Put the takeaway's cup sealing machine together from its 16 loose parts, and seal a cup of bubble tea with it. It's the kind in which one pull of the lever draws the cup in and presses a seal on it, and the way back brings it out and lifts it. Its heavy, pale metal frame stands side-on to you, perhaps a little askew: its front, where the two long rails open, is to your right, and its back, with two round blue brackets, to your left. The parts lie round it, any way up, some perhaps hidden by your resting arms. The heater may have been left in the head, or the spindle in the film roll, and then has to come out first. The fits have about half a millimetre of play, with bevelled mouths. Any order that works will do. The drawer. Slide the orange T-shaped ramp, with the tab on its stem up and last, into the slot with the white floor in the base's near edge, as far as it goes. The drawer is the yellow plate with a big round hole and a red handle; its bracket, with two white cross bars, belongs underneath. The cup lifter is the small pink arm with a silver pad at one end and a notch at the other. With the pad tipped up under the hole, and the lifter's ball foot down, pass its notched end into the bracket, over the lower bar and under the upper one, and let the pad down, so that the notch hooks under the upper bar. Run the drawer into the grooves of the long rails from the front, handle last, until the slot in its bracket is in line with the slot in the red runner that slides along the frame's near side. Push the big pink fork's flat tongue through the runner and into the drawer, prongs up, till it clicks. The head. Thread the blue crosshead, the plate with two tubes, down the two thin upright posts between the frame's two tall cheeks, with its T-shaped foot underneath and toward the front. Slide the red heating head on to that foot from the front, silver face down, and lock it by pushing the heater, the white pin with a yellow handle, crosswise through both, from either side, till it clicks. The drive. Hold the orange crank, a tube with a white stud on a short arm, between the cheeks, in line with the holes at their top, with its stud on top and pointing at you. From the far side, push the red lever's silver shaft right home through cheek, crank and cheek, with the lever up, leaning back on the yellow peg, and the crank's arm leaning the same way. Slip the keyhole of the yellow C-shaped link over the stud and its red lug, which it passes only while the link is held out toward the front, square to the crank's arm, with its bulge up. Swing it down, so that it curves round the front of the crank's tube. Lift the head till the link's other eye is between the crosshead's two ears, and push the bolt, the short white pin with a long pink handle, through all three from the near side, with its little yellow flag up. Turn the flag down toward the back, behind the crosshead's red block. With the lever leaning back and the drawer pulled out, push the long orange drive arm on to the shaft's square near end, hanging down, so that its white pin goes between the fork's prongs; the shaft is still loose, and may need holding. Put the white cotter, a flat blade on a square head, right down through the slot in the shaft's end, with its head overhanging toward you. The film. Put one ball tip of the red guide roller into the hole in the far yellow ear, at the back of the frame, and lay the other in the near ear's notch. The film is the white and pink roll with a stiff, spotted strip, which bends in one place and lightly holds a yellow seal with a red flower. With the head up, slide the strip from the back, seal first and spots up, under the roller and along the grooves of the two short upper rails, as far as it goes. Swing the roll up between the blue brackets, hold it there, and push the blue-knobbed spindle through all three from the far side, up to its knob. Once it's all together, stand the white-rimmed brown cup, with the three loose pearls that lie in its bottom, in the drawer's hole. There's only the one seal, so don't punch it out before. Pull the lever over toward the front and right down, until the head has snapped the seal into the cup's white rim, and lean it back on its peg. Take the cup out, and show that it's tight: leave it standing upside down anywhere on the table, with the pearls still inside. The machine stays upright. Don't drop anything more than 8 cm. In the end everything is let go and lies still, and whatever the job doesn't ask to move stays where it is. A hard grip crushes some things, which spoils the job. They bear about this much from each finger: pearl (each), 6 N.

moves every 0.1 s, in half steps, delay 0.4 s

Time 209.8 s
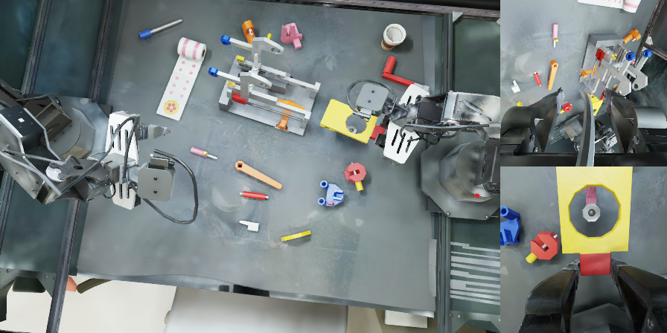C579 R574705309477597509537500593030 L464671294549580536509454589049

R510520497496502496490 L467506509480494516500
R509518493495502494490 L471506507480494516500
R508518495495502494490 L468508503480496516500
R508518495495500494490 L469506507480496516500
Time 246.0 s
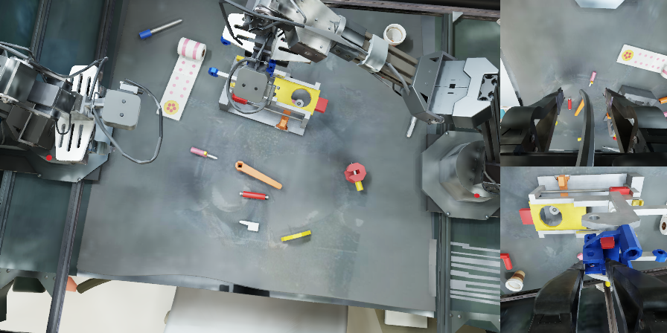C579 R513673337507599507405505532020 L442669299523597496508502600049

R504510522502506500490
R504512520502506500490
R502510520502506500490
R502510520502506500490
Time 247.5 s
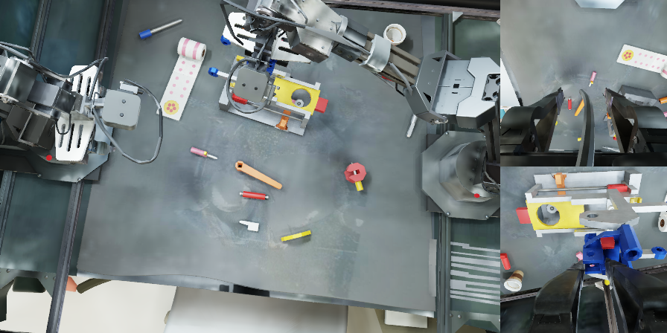C579 R513674338506599508406503533020 L442669299523597496508502600049

R501506506
R501504506
R501500506
R500498504
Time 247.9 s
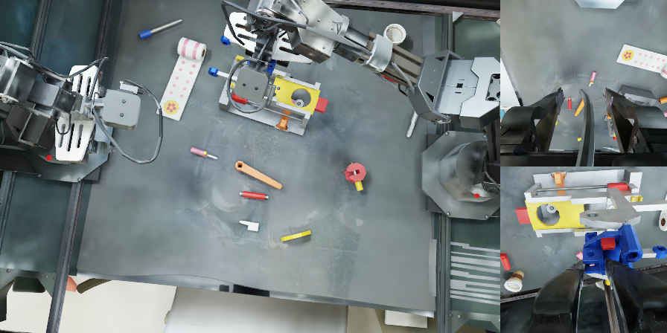C579 R513674338506599508406503533020 L442669299523597496508502600049

R499498510500504500490
R498498516500504500490
R498498518500506498490
R498496518500506498490
R500498518
R502498516
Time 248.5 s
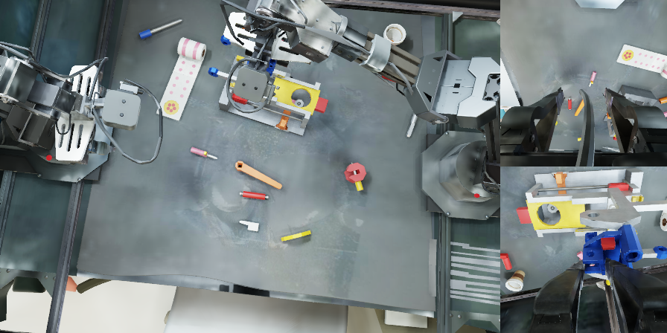C579 R513674338507599508406504534020 L442669299523597496508502600049

R504496516
R501494510
R501492510
R503492510
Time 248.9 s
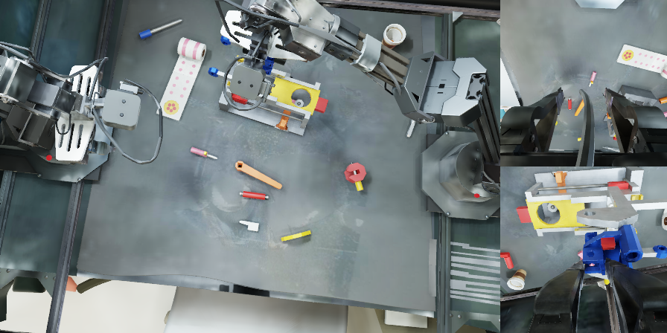C579 R513675339509599508406506535020 L442669299523597496508502600049

R503492510
R503492510
R503492510
R503492508
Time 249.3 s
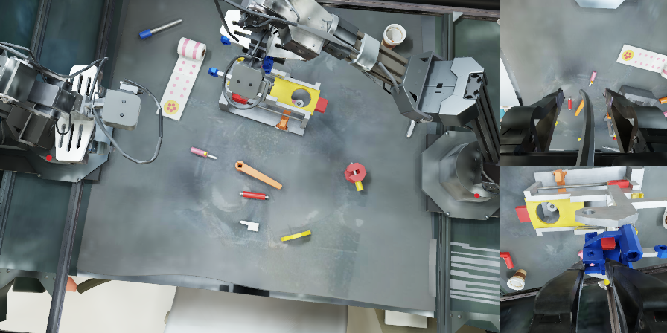C579 R513675340509599508407506535020 L442669299523597496508502600049

R503492510
R501490510
R503492510
R503492510
R503492510
R503492510
R503492510
R503492510
R503492510
R503492510
R503492510
R503490510
R503492510
R503492508
R503490510
R503496508
R503500510
R505502510
R505500506
R505494508501504508490
R507490507501504508490
R505486508503502508490
R505486510503504508490
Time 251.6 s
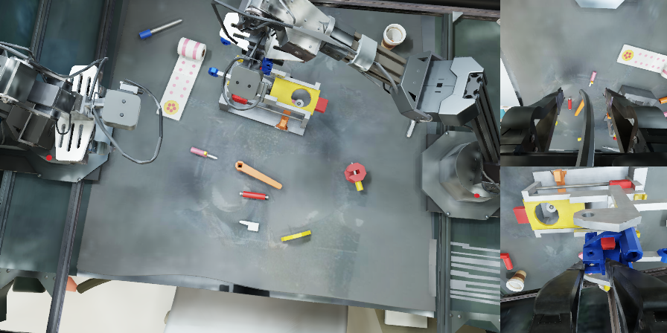C579 R513679340511599507407508535020 L442669299523597496508502600049

R505488508503504508490
R505492508503504506490
R505492508
R507490509
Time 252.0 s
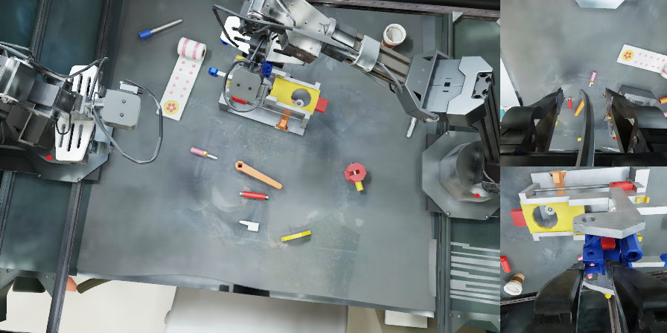C579 R513680340510599507407507535020 L442669299523597496508502600049

R505490510
R505492508
R505490508
R505490508
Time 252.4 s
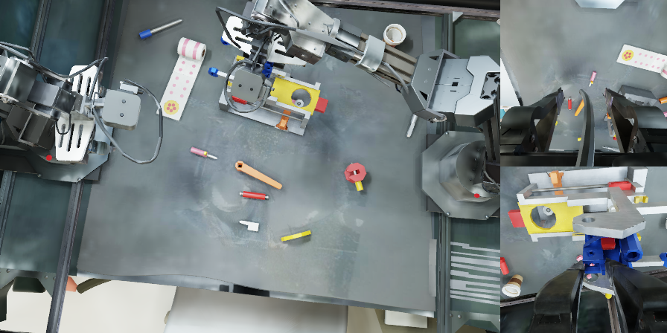C579 R513681340508599508406505535020 L442669299523597496508502600049

R505490508
R505490510
R505490510
R505492508
R505490508
R503490508
R502492504
R502490502
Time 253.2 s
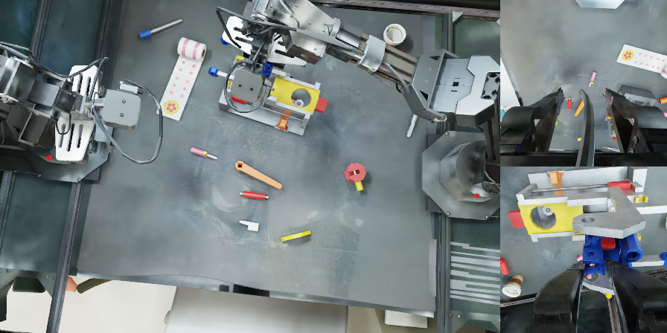C579 R513681340508599508407505536020 L442669299523597496508502600049

R500492500
R500490502
R500490502
R500490502
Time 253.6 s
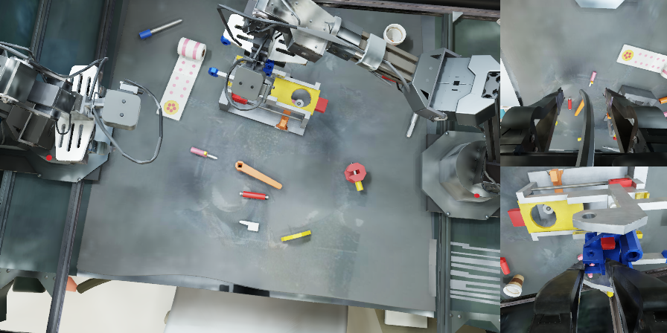C579 R514681341508599508407505537020 L442669299523597496508502600049

R500490500
R500490502
R500490502
R500490502
R500490502
R500490502
R500490502
R498486498498500504490
R496486496496498504490
R496488496
R498492498
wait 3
R498502500500498498490
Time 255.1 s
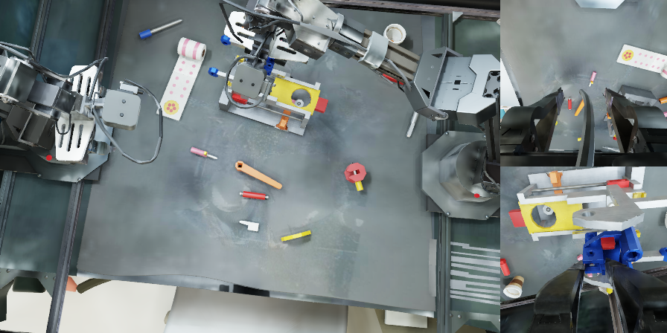C579 R513679341507600506407504537020 L442669299523597496508502600049

R498506500498500496490
R498514500
R496524500
R498528500
R498532500
R500534500
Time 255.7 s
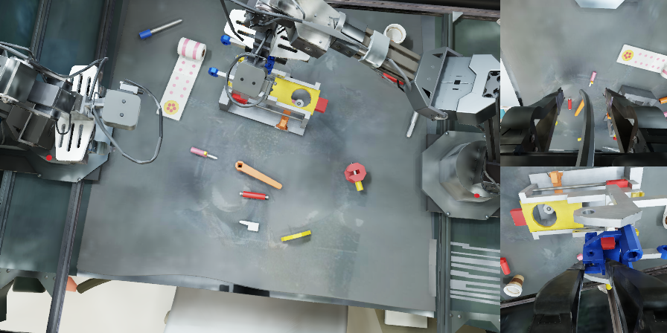C579 R513678341506600506407504536020 L442669299523597496508502600049

R500530498
R500528500
R502526498
R502528498
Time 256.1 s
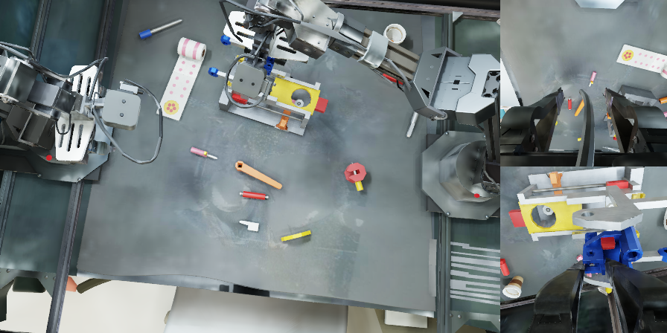C579 R513680341507600506407504536020 L442669299523597496508502600049

R502532498
R500536498497500494490
R502536498497500494490
R502540500497500492490
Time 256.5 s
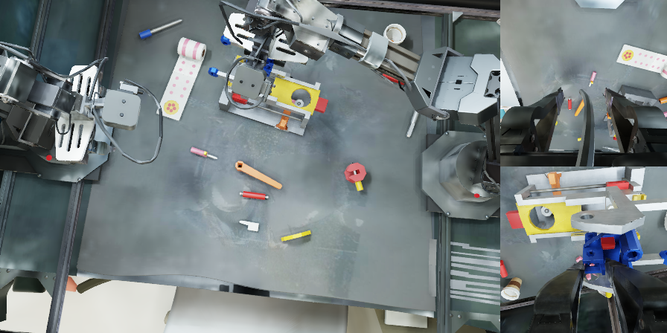C579 R513681341506600506407503536020 L442669299523597496508502600049

R502542498497500492490
R502548498497500492490
R502550498497500492490
R502550496497500490490
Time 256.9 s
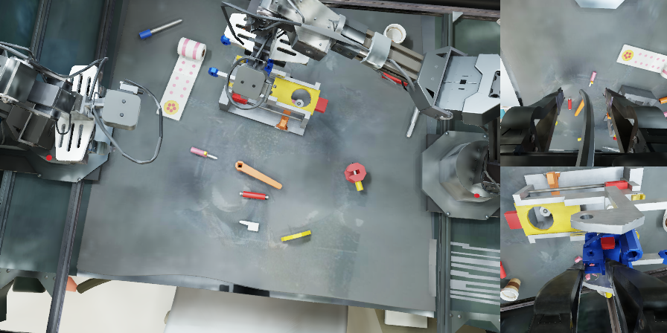C579 R513681341505600507407502536020 L442669299523597496508502600049

R502548498495500490490
R502548496495500490490
R502548496495500490490
R502546496495500490490
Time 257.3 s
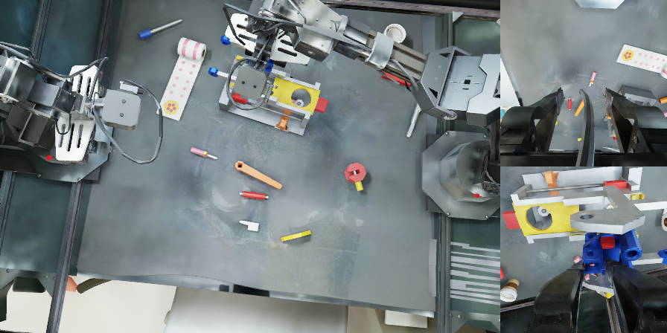C579 R513681341504600508407501536020 L442669299523597496508502600049

R502546496495500490490
R502548498495500488490
R502548496495500488490
R502546496495500490490
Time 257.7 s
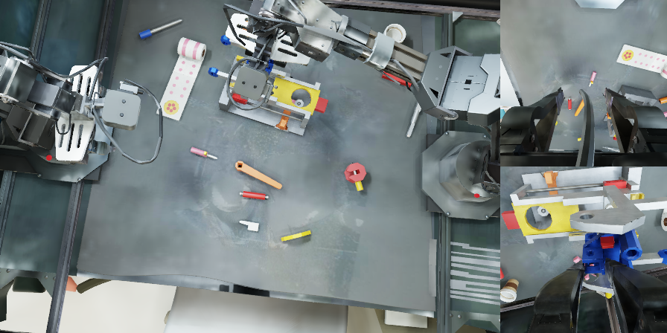C579 R513681341504600508407501536020 L442669299523597496508502600049

R502548496495500490490
R501544494497502488490
R501538494499502486490
R501536494500504484490
R501532492500504484490
R501528492500504484490
R499520490501502486490
R495508488503502490490
R495506490503502492490
R495506488503502492490
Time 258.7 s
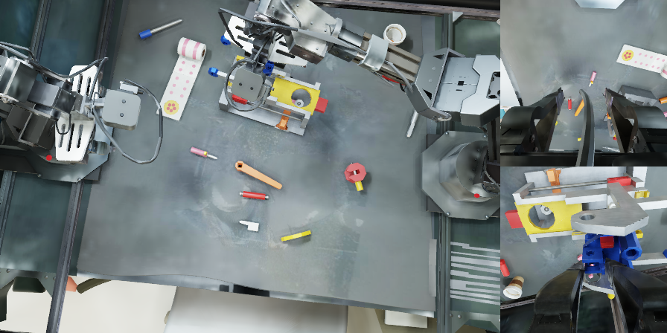C579 R514683341510599508408506539020 L442669299523597496508502600049

R495504488503502490490
R495504486505502489490
R495504486505502489490
R493508487503500494490
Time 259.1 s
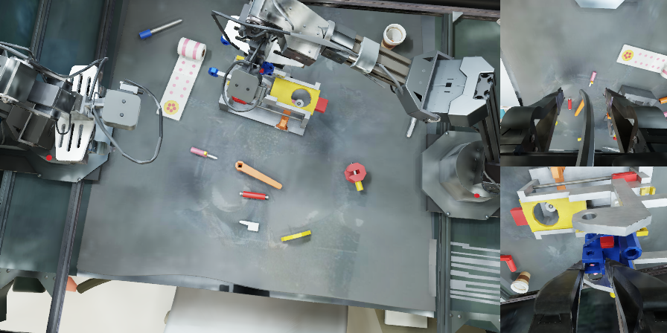C579 R514681341514599510409508541020 L442669299523597496508502600049

R493512489
R493516491
R493516491
R495516492
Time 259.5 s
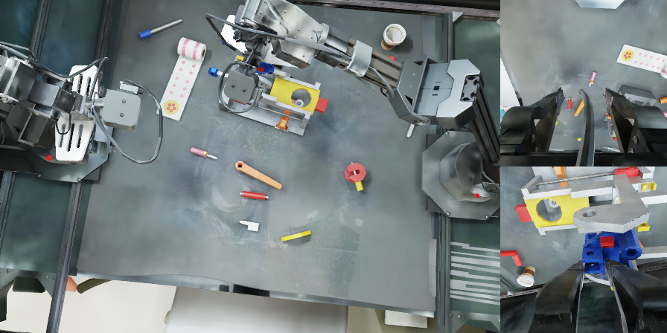C579 R514679341517598513410510543020 L442669299523597496508502600049

R495516492
R495516492
R495516490
R495516492
R497514492
R497514494
R497514494
R497514492
R497514492
R497514490
R497514492
R497514494
R497514494
R497514492
R495516492
R497514494
R497512492
R497514494
R497514492
R497514492
R497518494
R496520496
R496522496500498498490
R496526496
R498524498
R500520496
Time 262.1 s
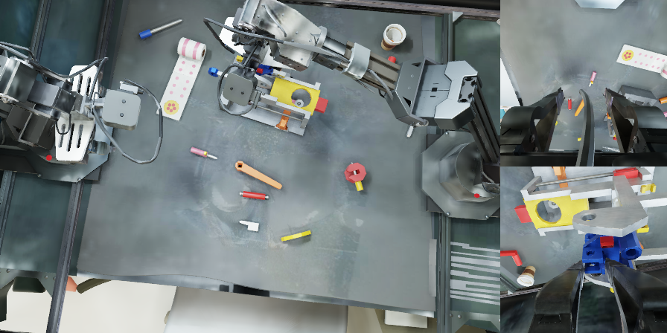C579 R514680340517598513410510542020 L442669299523597496508502600049

R500516496
R499514494
R500510496
R499508494
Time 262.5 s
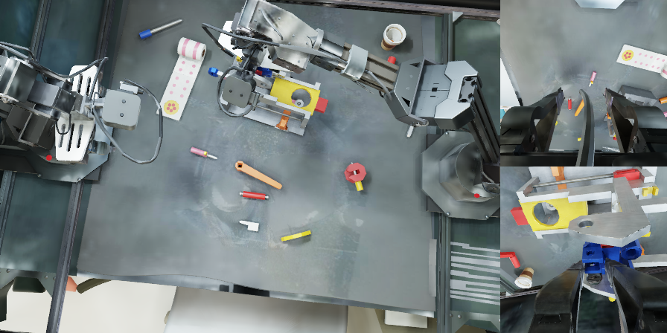C579 R513684341518597513410511542020 L442669299523597496508502600049

R499508494
R499510494
R499512494
R499514494
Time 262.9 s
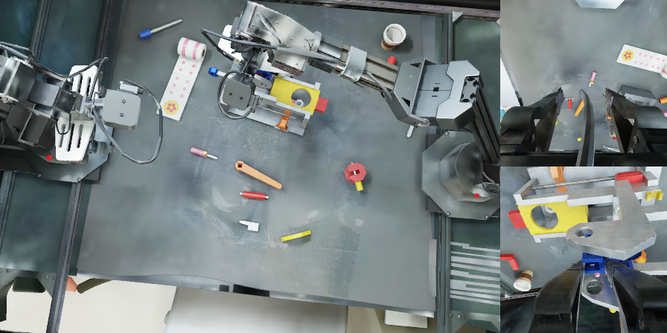C579 R513686341519597513410512542020 L442669299523597496508502600049

R500516496
R500516496
R500514496
R500512496
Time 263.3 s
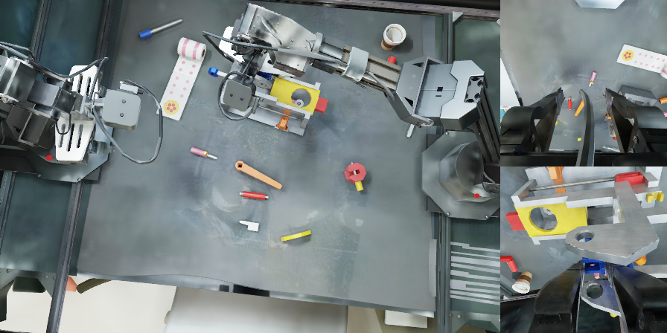C579 R513688341518597513410511542020 L442669299523597496508502600049

R500508496
R500510496
R499508494
R499506494
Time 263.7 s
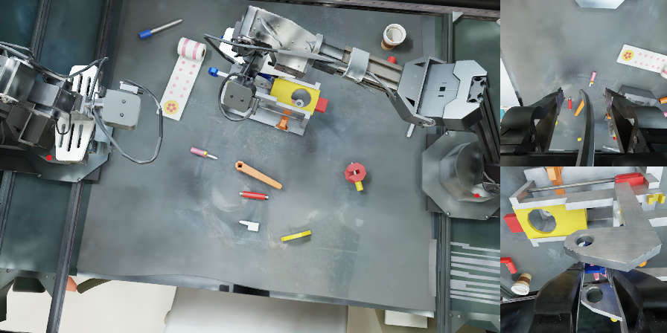C579 R513689341518597514410510542020 L442669299523597496508502600049

R500508496
R500508496
R500508496
R500506496
R500508496
R500506496
R500508496
R500508496
R500506496
R500506496
R500506496
R500506496
R500504496
R500506496
R500506496
R500506496
R500504496
R500506496
R500504496
R500506496498500500508
R500504496
R500504496
R500502496
R499504494
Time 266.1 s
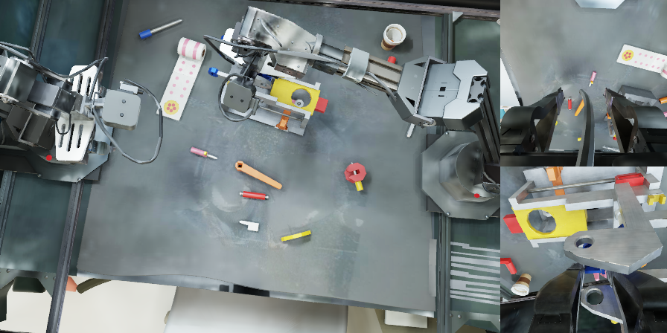C579 R513689341518597514410510542020 L442669299523597496508502600049

R500504496
R500502496
R500504496
R500504496
R500500496
R500502496
R500502496
hold
R500504496
R500502496
R500502496
R502502496
R499500494
R500502496
hold
hold
R500500496
R500500496
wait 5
R500502496
hold
R500502500502500500500
R500506502
R502506504504500498500
R503504508506502497500
R503508508
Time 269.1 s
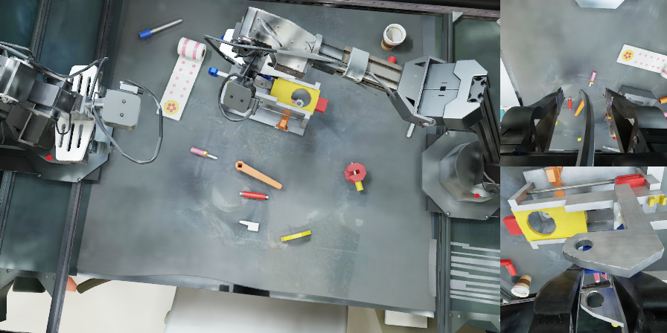C579 R514690341518598513410511543020 L442669299523597496508502600049

R501510506
R503516506
R503516506
R503514506
